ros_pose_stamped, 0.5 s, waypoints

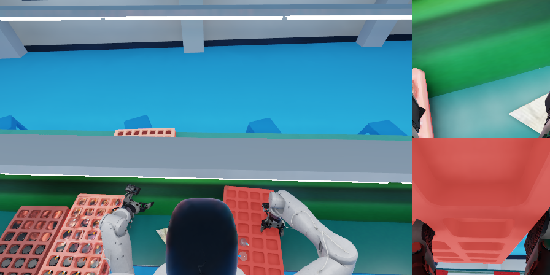R 345 -354 133, -29 5 -96, -9 -100 -2, 96. L 461 355 247, 79 -19 -58, -25 -97 -2, 121. Camera -54 -32 1315, 68 3 -73, 4 -100 -1
right_pose: {position: {x: 0.3451, y: -0.3542, z: 0.1331}, orientation: {x: -0.988, y: 0.042, z: 0.145, w: 0.018}}
right_gripper: {position: 0.0963}
left_pose: {position: {x: 0.4612, y: 0.3547, z: 0.2473}, orientation: {x: 0.882, y: -0.119, z: 0.453, w: 0.049}}
left_gripper: {position: 0.1206}

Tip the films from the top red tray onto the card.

right_pose: {position: {x: 0.3877, y: -0.2998, z: 0.1753}, orientation: {x: -0.997, y: -0.025, z: 0.073, w: 0.011}}
right_gripper: {position: 0.0551}
